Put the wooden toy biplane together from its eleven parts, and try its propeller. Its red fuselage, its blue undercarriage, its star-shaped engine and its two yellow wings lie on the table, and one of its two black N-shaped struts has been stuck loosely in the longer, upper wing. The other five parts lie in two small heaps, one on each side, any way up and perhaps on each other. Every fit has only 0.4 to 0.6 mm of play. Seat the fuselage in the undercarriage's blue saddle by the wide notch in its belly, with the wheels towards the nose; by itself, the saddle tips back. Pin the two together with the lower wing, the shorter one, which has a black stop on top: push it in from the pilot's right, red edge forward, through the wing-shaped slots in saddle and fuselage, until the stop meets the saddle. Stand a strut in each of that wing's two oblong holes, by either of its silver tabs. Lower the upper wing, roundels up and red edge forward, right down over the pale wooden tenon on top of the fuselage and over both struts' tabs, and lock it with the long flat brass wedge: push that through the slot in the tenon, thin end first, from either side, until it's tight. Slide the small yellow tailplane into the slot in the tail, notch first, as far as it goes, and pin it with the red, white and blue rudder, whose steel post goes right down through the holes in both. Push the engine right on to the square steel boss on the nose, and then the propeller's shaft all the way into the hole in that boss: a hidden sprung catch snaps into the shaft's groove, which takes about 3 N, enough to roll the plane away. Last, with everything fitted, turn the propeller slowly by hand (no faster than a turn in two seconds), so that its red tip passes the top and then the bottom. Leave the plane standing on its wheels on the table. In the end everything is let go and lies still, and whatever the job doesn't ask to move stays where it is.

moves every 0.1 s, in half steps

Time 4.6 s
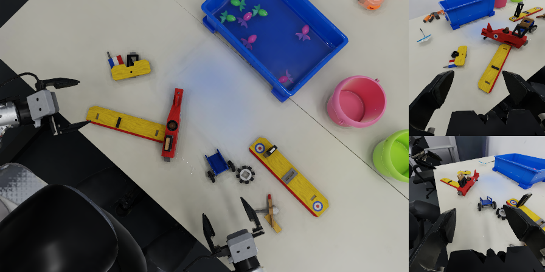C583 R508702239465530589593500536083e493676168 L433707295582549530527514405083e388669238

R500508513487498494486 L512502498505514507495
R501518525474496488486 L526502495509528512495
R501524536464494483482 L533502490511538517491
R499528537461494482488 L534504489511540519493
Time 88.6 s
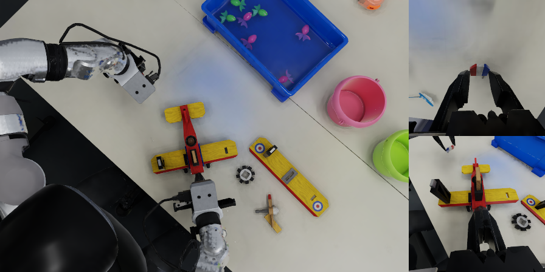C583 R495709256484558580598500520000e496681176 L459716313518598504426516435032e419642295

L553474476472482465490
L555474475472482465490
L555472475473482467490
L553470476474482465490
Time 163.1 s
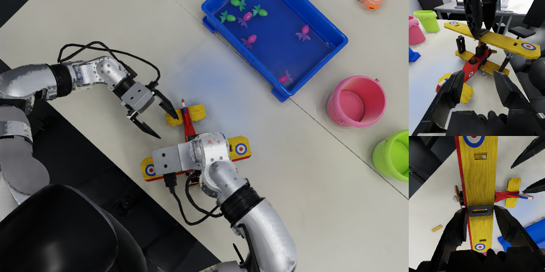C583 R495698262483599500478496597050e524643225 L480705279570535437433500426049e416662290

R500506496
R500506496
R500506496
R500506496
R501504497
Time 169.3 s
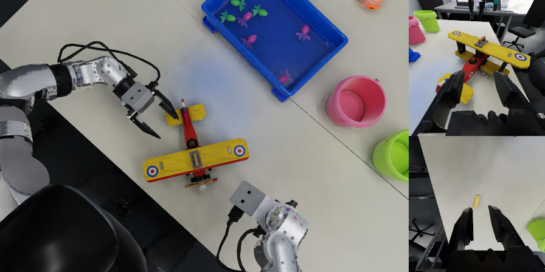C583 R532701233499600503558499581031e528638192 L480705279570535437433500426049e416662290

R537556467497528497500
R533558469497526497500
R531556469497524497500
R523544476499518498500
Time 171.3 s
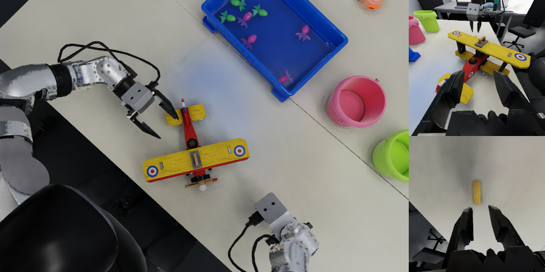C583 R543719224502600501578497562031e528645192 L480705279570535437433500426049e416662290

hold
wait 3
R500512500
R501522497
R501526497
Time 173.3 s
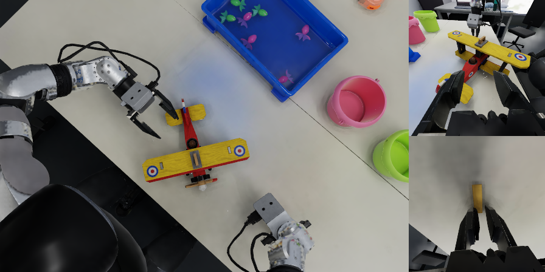C583 R543727224503600502579496561016e528650194 L480705279570535437433500426049e416662290

R499502498498500501481
R497502497499500503486
R497502497498498501487
R497500497498498501487
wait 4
R495470504500496500490
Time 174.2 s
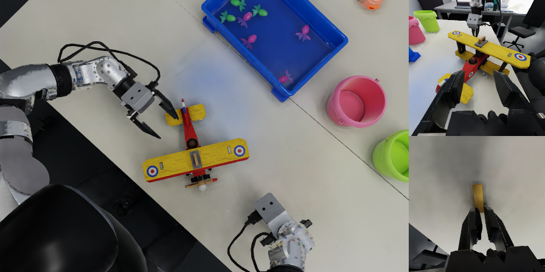C583 R542726223502600500579498561014e528649194 L480705279570535437433500426049e416662290

R491440510500492500490
R483404536504478499490
R475388554505464496490
R464388564505456496490
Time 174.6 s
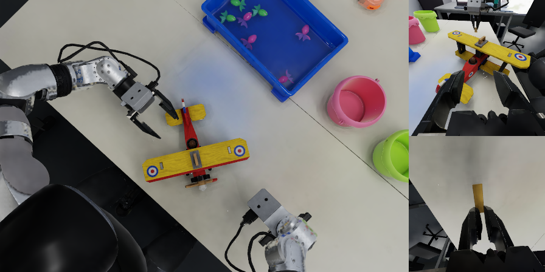C583 R538711228501600500569500572014e528641193 L480705279570535437433500426049e416662290

R460396566505454496490
R457414569505454496490
R456430572504452494490
R456454576504454494490
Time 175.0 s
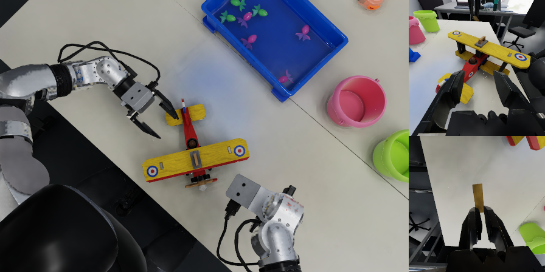C583 R530698238501600499546501589014e529637198 L480705279570535437433500426049e416662290

R458470577507456495490
R474482557507470495490
R475486558509470495490
R470490569509466495490
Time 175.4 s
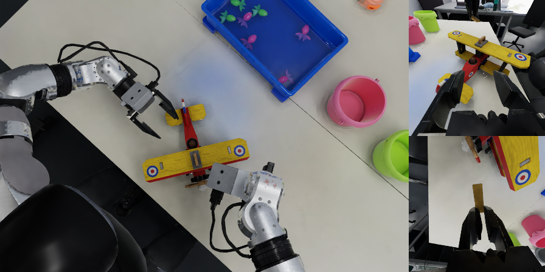C583 R522697247500600499525501597014e529638206 L480705279570535437433500426049e416662290

R477490558509472495490
R480492554507472495490
R475494560508466497490
R480494554509472497490
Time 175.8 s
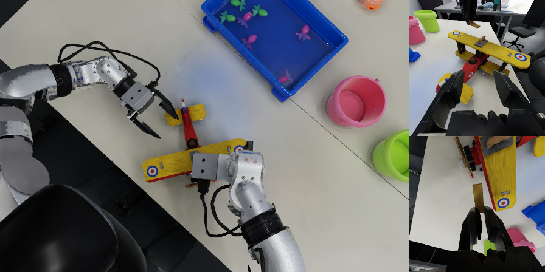C583 R516698255500600499505501600014e528640215 L480705279570535437433500426049e416662290

R486494548509474497490
R484494549509474497490
R478494551509472497490
R489492540509482497490
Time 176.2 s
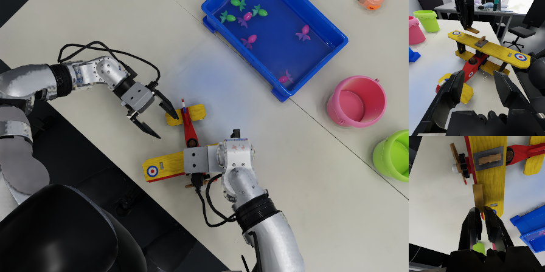C583 R512699261500600500491500600014e526641220 L480705279570535437433500426049e416662290

R490492529509488497490
R488494526508492497490
R486494525508492497490
R487494522508492497490
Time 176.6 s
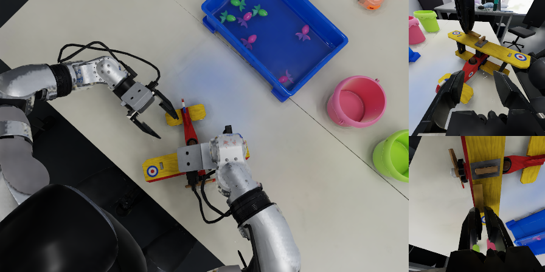C583 R510701262501600499485501599014e525642223 L480705279570535437433500426049e416662290

R491494521509494497490
R489494521510494498490
R487494522510494498490
R490492519508496499490
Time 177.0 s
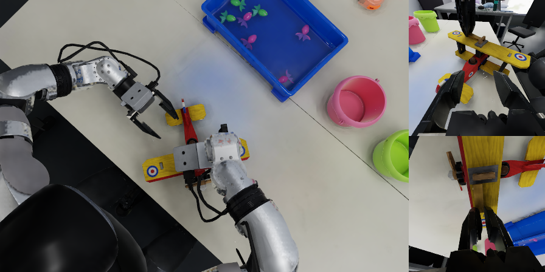C583 R508702263501600500483500599014e525643224 L480705279570535437433500426049e416662290

R495490517508498499490
R497488516508498499490
R497488516508498499490
R497488516508498499490
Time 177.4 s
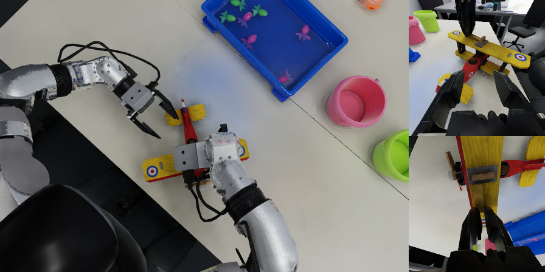C583 R508702263502600500484500599014e525643224 L480705279570535437433500426049e416662290

R497488516508496499490
R497490514506496500490
R498492511
R500494506
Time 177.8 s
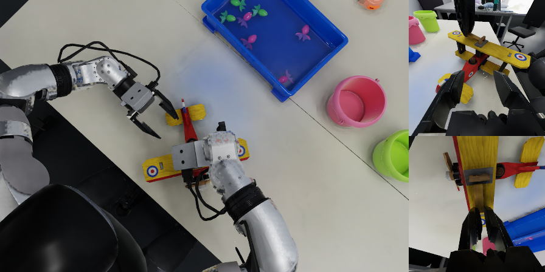C583 R507701265502600502482498598014e525643225 L480705279570535437433500426049e416662290

R501496504
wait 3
R498500501
R494502500501502502490
R494502500
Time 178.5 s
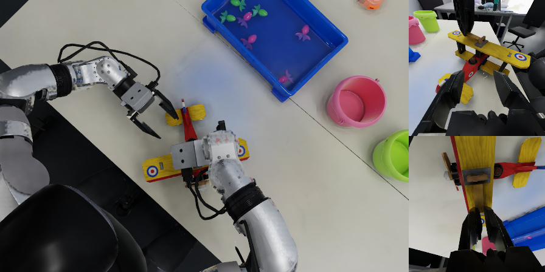C583 R507700265502600504482497598014e525642225 L480705279570535437433500426049e416662290

R493502498
R492504496
R492504496
R495504498
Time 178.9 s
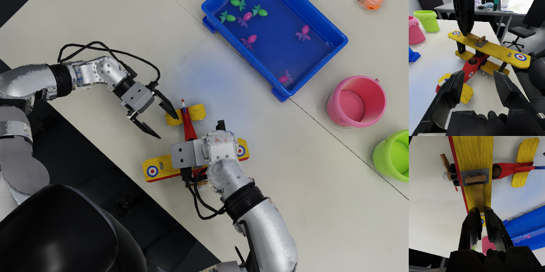C583 R507700265502600504483496598014e525642225 L480705279570535437433500426049e416662290

R497504497
R497504497
R497504497
R497502497
R497502497
hold
R500500500
R502500499
hold
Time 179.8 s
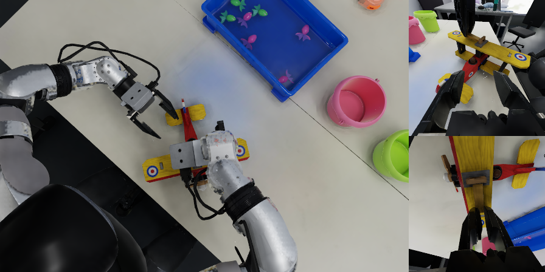C583 R507701265501600504482497598014e524643225 L480705279570535437433500426049e416662290

R499500498
hold
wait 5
R497500499
R496502500
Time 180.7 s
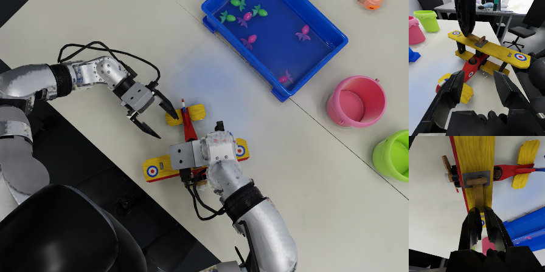C583 R506701265501600504482497598014e525643225 L480705279570535437433500426049e416662290

R493502498
R491502499
R489502498
R486502497
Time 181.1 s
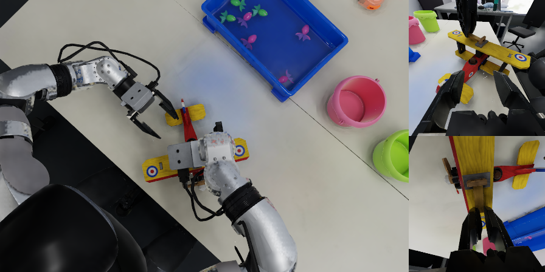C583 R506701265502600504484497599014e524643225 L480705279570535437433500426049e416662290

R486502497
R487502499
R493502498
R496502500
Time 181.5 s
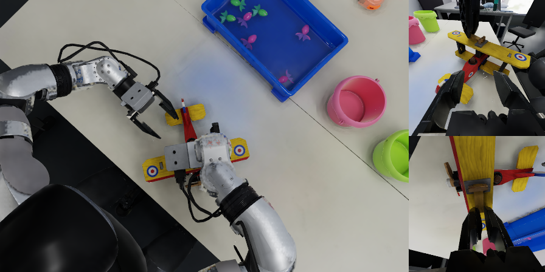C583 R504701264501600504483496599014e524643225 L480705279570535437433500426049e416662290

hold
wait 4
R501500502
R503498501
R503498501500500500518
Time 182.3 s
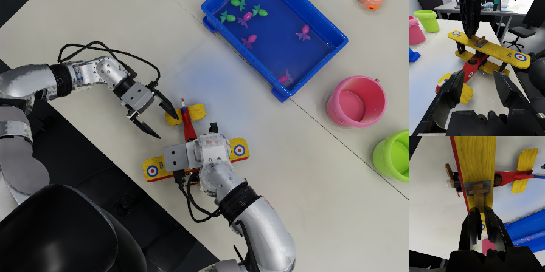C583 R503701264501600504482496598015e524643226 L480705279570535437433500426049e416662290

R503498501500500500518
R503498501502502499513
R504498500
R503498501
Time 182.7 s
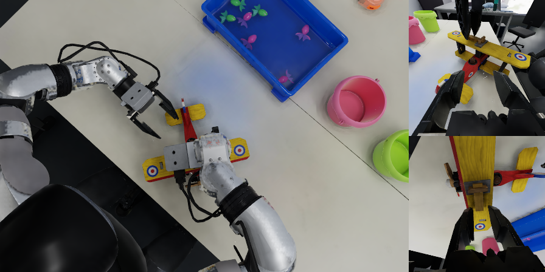C583 R504701264501600504483496598030e524643226 L480705279570535437433500426049e416662290

hold
hold
hold
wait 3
R500472500
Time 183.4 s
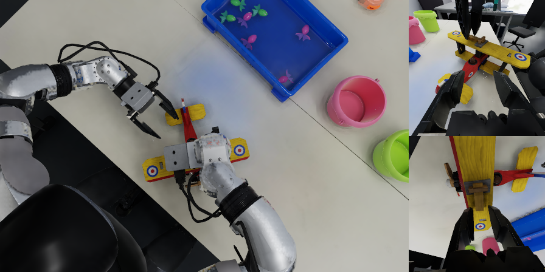C583 R504701265501600505483496598030e524643225 L480705279570535437433500426049e416662290

R500446500
R499452496501514508500
R495474493501528515500
R495492493502538518508
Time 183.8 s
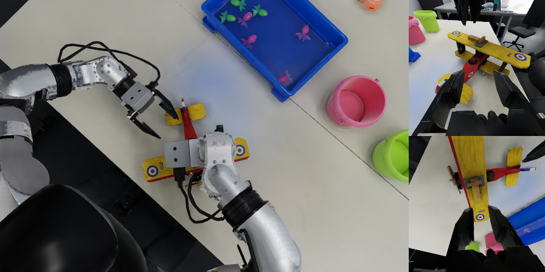C583 R504693264498600506493493600032e525640223 L480705279570535437433500426049e416662290

R493498494505540519508
R496502495507542519508
R496502495507542519500
R496502495504542518505
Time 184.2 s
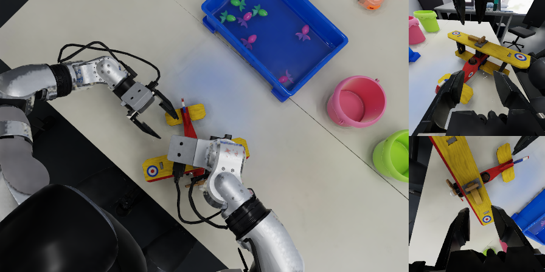C583 R503694263489599512519490598042e527642220 L480705279570535437433500426049e416662290

R496500495504540518500
R496500495507540519505
R498500494507542519500
R497500497507542519505
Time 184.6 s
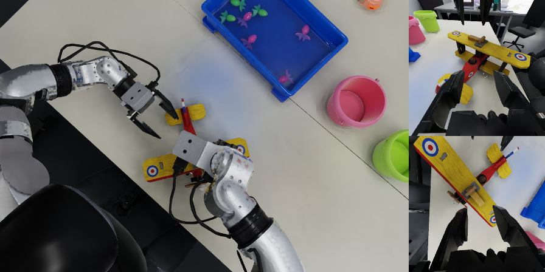C583 R502694263482596519544491589047e527647217 L480705279570535437433500426049e416662290

R497500497506540517500
R499500496506540517500
R499498496506540517500
R497498497507540519500
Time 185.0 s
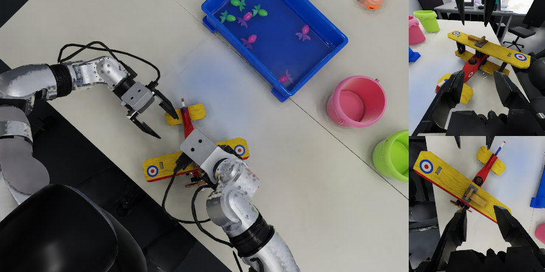C583 R502695262477593528566494575050e527653214 L480705279570535437433500426049e416662290

R497498497507540519500
R499498496506540517500
R499496498508540516500
R500498496508540516500
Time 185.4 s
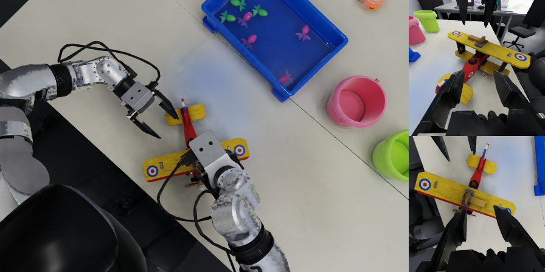C583 R502695262477589539583497555050e525660211 L480705279570535437433500426049e416662290

R493500492504538522500
R490502491504538522500
R490500491504538522500
R488498492505538524500
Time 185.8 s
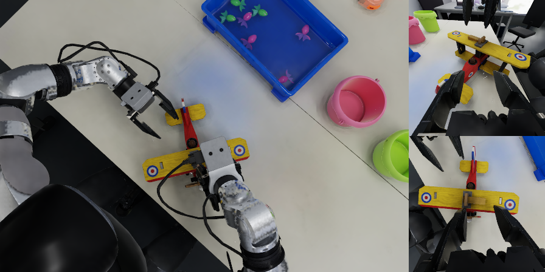C583 R502695261479585548594505533050e525663207 L480705279570535437433500426049e416662290

R488498496506538523500e504492454
R490498497504524518500e508486463
R487502499502510510500
R484504497498500507500
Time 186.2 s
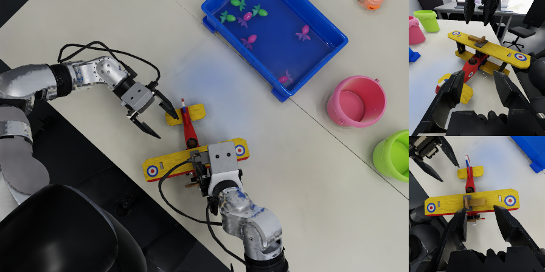C583 R502694262480582554598511519050e525662202 L480705279570535437433500426049e416662290

R489506493
R491506493
R492504495
R494504496
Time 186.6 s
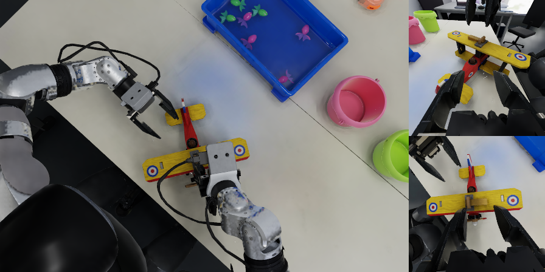C583 R501695261479582553597512520050e525662202 L480705279570535437433500426049e416662290

R497504497
hold
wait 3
R498508505502500499505
R495516508502498499505
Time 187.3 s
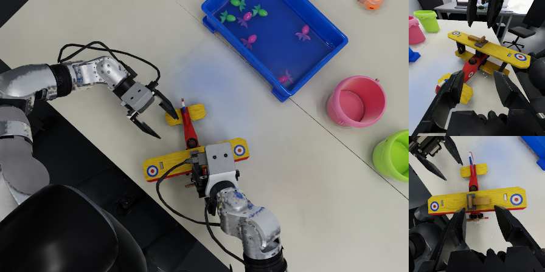C583 R500696261478582552597514520053e525663202 L480705279570535437433500426049e416662290

R494518513
R496516512e501498502
R499516509e504494499
R500516511
